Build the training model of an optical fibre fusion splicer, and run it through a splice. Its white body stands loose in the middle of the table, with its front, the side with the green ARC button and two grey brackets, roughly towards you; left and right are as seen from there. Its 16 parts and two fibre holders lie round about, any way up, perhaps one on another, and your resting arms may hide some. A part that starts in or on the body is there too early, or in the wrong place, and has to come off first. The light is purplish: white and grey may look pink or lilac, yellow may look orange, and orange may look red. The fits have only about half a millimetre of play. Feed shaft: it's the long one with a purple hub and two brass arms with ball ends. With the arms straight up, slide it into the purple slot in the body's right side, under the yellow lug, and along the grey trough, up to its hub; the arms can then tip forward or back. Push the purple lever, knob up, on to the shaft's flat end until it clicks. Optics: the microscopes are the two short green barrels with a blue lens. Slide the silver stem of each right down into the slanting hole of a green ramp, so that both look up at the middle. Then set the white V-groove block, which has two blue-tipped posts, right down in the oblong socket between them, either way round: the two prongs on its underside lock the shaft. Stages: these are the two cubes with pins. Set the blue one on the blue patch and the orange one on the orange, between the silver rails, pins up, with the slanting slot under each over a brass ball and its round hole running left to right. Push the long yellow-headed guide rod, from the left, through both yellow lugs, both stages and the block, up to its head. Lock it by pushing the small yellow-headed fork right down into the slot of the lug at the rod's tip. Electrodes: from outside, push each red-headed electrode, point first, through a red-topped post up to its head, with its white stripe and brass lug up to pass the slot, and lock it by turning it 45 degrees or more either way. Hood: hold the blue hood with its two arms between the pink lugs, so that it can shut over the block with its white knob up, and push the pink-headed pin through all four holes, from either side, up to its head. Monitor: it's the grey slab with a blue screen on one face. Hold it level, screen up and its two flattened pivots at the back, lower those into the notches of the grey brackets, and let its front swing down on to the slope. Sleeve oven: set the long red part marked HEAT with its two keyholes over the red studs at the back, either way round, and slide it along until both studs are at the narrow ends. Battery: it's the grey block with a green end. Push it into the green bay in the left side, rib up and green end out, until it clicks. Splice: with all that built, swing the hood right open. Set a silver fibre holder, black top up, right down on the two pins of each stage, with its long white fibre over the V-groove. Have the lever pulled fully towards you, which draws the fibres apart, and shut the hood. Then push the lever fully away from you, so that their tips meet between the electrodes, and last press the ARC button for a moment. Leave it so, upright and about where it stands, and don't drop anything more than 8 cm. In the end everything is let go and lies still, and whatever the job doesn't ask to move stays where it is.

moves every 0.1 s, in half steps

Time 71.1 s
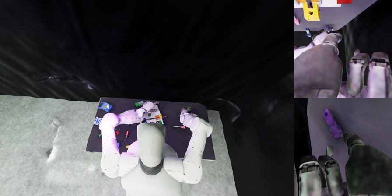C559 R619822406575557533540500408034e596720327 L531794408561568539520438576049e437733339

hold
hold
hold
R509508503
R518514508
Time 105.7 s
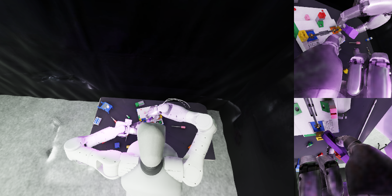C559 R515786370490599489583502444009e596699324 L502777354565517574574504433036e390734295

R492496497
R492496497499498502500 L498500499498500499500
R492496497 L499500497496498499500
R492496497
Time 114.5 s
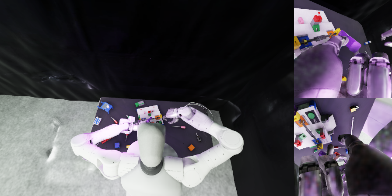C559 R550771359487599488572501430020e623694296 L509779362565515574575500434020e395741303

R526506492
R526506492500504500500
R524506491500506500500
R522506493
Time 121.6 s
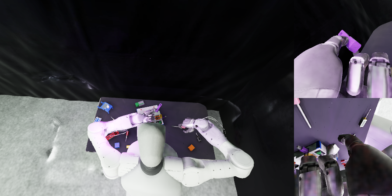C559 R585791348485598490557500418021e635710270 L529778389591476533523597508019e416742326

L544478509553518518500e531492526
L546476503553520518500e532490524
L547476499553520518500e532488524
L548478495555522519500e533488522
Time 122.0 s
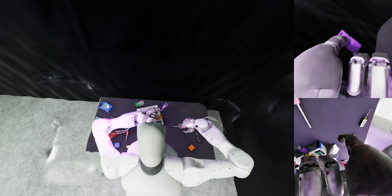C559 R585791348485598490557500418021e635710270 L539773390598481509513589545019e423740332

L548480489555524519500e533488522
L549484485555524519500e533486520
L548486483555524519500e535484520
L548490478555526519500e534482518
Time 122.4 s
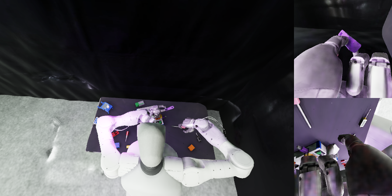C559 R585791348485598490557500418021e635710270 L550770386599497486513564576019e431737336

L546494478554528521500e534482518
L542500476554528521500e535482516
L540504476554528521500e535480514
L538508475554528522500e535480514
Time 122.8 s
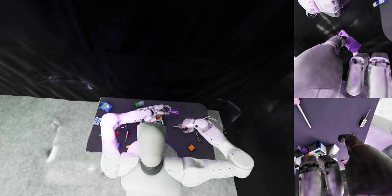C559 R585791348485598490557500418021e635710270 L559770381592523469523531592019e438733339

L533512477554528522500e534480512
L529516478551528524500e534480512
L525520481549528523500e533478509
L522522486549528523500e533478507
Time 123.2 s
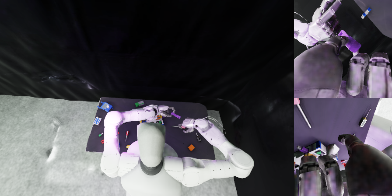C559 R585791348485598490557500418021e635710270 L564774377578552466540500591019e446729342

L517524489549528525500e533478507
L513524494548528527500e532478505
L509524499546526526500e530480504
L506524502545524524500e531480502
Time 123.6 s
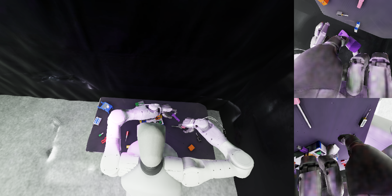C559 R585791348485598490557500418021e635710270 L567780376559577476560479577019e453724343

L504524508543524523500e531480502
L502520513542524525500e529482501
L499518516542522525500e527482501
L498516518538520524500e526482498
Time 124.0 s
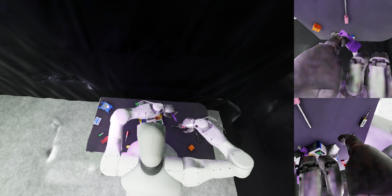C559 R585791348485598490557500418021e635710270 L567785379540592495577470557019e459720343

L495514521537520523500e526484498
L494510523535518522500e524484498
L495506526533516522500e522484497
L495504526531516521500e522486497
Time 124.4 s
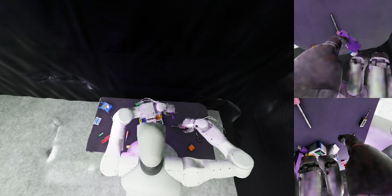C559 R585791348485598490557500418021e635710270 L565787385524596516588472538019e464717342

L494502525530514519500e518486498
L494498525528512518500e516486497
L495496526525510515500e516488497
L497496522523510514500e514490496
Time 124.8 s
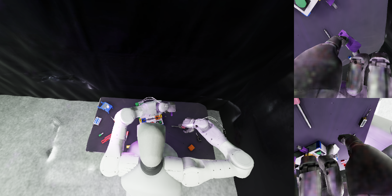C559 R585791348485598490557500418021e635710270 L564787391514593533594477524019e467714342

L495496520519508513500e511492498
L496494518515506511500e510492497
L497494514514506509500e510494497
L499496510511504506500e507496498
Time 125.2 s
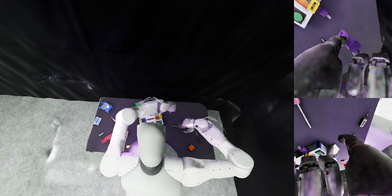C559 R585791348485598490557500418021e635710270 L563786394509590543597482518019e469713341

L499498508509502505500e504498499
L500498506505502504500e504498499
Le503500499
hold
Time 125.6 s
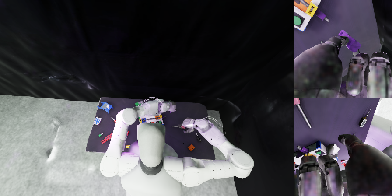C559 R585791348485598490557500418021e635710270 L563785395508588546597483516019e470713341

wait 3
L498512499
L498524499
L500528500
L503528499
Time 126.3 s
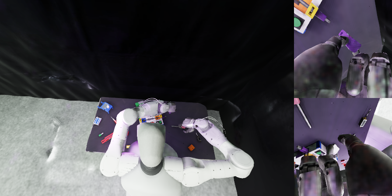C559 R585791348485598490557500418021e635710270 L563790395508588546597483516019e471715341

L503528499e495536502
L500528500e493538502
L496530501
L500520500
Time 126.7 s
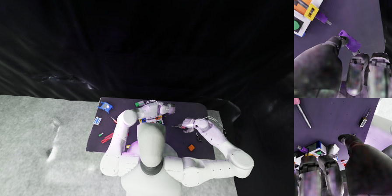C559 R585791348485598490557500418021e635710270 L563796395508588546597483516019e471721341

L501518498
L500520500
L498522499e496526499
L498520499e496524499
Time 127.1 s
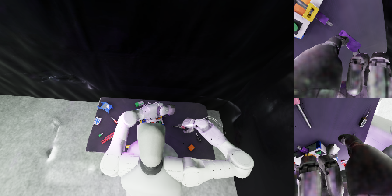C559 R585791348485598490557500418021e635710270 L563800395508588546597483516019e471725341

L496520499
L500516500
L500514500
L500512500
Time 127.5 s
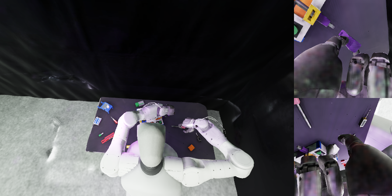C559 R585791348485598490557500418021e635710270 L562803395508588546597483516019e471727341

L500510500
L500510500
L500510500
L501506498
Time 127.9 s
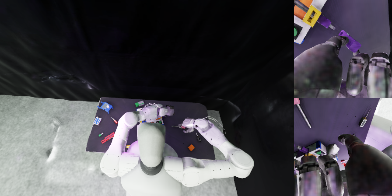C559 R585791348485598490557500418021e635710270 L562806395508588546597483516019e472729341

L498504499
L496506499
L494506498
L494506500
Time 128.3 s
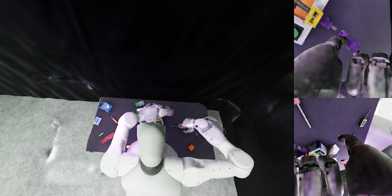C559 R585791348485598490557500418021e635710270 L561807395508588546597483516019e471729341

L496506501
L496506501
L494506500
L494506498
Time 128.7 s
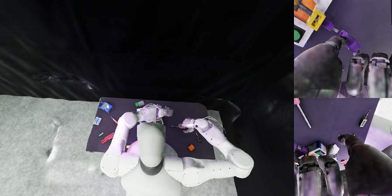C559 R585791348485598490557500418021e635710270 L560808394508588546597483516019e470729341

L496506499
L496504501
hold
hold
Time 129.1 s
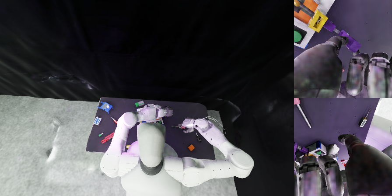C559 R585791348485598490557500418021e635710270 L560809394508588546597483516019e470730341

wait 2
L494500498501500504500
L491500495501498509500
L495500496
L494500498
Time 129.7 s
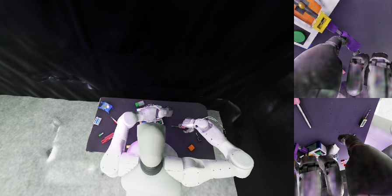C559 R585791348485598490557500418021e635710270 L558809393504588547598487516019e469728341

L492500497
L490500499
L492500499
L496500501
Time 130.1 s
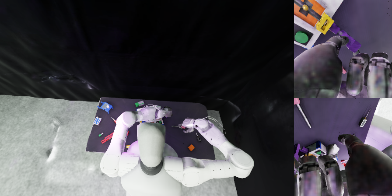C559 R585791348485598490557500418021e635710270 L557809393504588547598487517019e468728341

L494500500
L492500499
L490500499
L490500499
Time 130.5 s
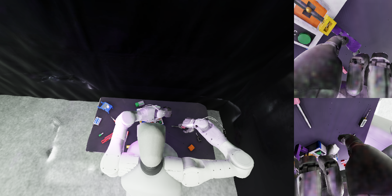C559 R585791348485598490557500418021e635710270 L556809393504588547598487516019e466727342

L494500500
L494500500
L492500499
L492500499
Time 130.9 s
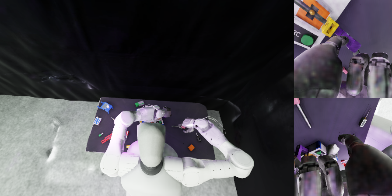C559 R585791348485598490557500418021e635710270 L554809392504588547598487516019e465727342

L492500499
L492500499
L494500500
L496500501
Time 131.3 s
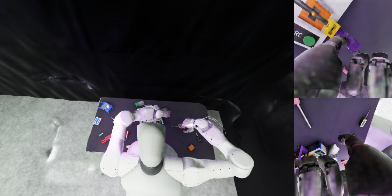C559 R585791348485598490557500418021e635710270 L553809392505588547598486516019e464726342

hold
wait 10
L500502494511500504500
L502504488523500506500
L501504490523500506500
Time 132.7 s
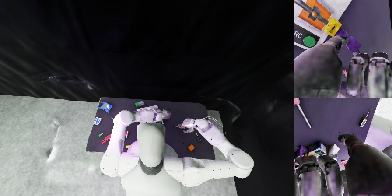C559 R585791348485598490557500418021e635710270 L554809391503583556598487515019e464725342

L501502490519500506500
L501502490519500506500e520482498
L501504490520500505500e522480497
L503502492516500503500
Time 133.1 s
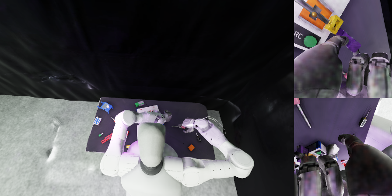C559 R585791348485598490557500418021e635710270 L554809389500574567598488513019e467722342

L501502492513500505500
L500504494515500505500
L502504494516500503500
L501504492514498503500
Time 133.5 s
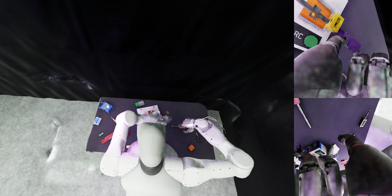C559 R585791348485598490557500418021e635710270 L554810387498566575599490512019e470723341

L501504492514498503500e520494496
L502504494513500505500e521496494
L503504492513500505500
L501504492516500503500
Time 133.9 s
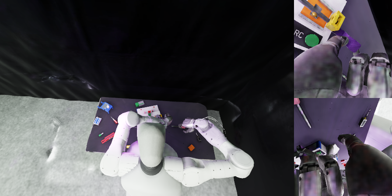C559 R585791348485598490557500418021e635710270 L555811386496558581599491511019e473723341

L500504494516500503500
L502504494513500505500
L501504496508500503500
hold
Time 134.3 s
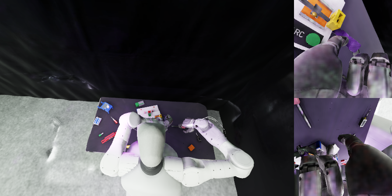C559 R585791348485598490557500418021e635710270 L555811385495550586599492510019e475724340

hold
hold
hold
L500500500500500500518
L500500500500500500518
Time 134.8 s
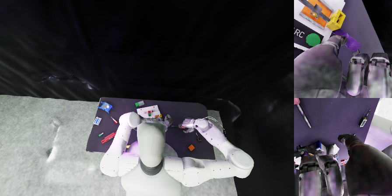C559 R585791348485598490557500418021e635710270 L555812385495550586599492510026e475724340

L500500500498500499508
hold
hold
hold
L502492488
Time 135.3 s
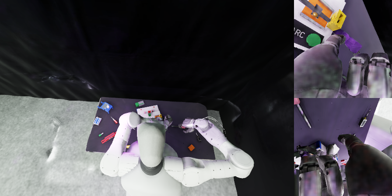C559 R585791348485598490557500418021e635710270 L555811384495551586599492510030e475724340

L503488478
L502492488
L500490487
L501486479
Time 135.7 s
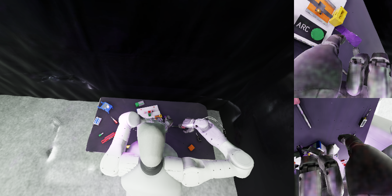C559 R585791348485598490557500418021e635710270 L555809380495551586599492510030e474722340

L503484478
L502486482
L501492492e491506501
Le493510502
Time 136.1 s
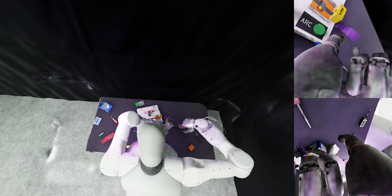C559 R585791348485598490557500418021e635710270 L555807377495551586599492510030e473722341

hold
hold
hold
L492492497495498496500
L483484494489496494500
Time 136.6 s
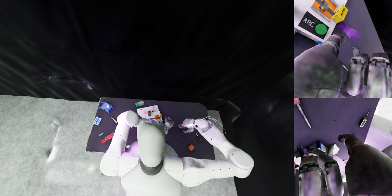C559 R585791348485598490557500418021e635710270 L555807377495553585599491511030e472722341

L480480497485494493500
L482478498486496491500
L485484499490496492500
L485484499489496494500
